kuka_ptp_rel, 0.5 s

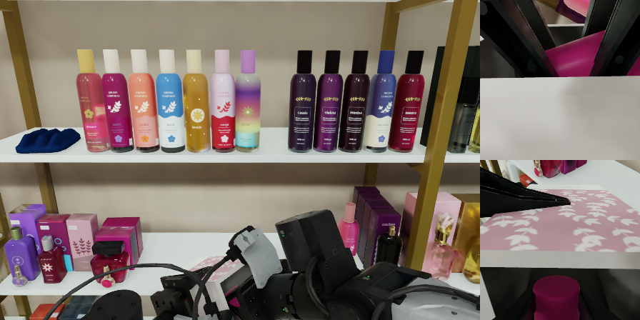R joints 36 67 52 -16 -10 -8, 285 -5 134, 57 64 -52, 75 -66 3, 25. L joints -33 72 20 51 5 63, 310 31 117, 79 -61 -1, -29 -35 -89, 82. Camera -124 -7 498, 95 -1 -32, -1 -100 0

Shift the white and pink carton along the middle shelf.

R: PTP_REL {A1 0.14, A2 0.91, A3 -0.49, A4 1.41, A5 0.29, A6 0.09}
R: GRIP(38.4)
L: PTP_REL {A1 0.03, A2 0.11, A3 -0.07, A4 0.16, A5 0.01, A6 0.03}
L: GRIP(70.4)
